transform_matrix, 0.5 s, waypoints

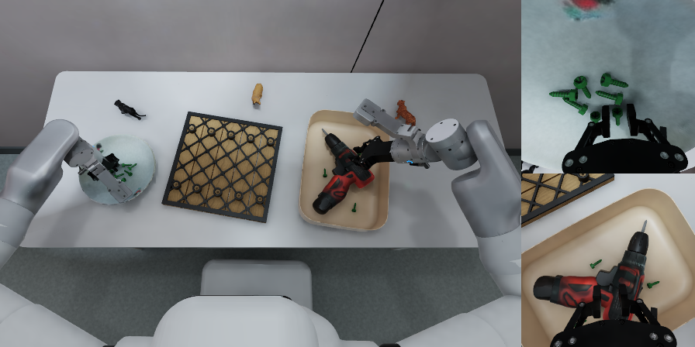R 439 -267 172, 29 41 -87, 81 -58 0, 21. L 441 437 22, 10 10 -99, -72 69 0, 20. Camera 138 -9 909, 32 -1 -95, 0 -100 1
right matrix: 0.504 0.815 0.288 0.439 0.706 -0.580 0.406 -0.267 0.497 -0.001 -0.868 0.172; gripper: 0.021
left matrix: -0.686 -0.721 0.097 0.441 -0.714 0.693 0.099 0.437 -0.139 -0.001 -0.990 0.022; gripper: 0.020

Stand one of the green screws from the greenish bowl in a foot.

right gripper: 0.020
left matrix: -0.684 -0.723 0.095 0.441 -0.716 0.691 0.101 0.437 -0.139 0.001 -0.990 0.017
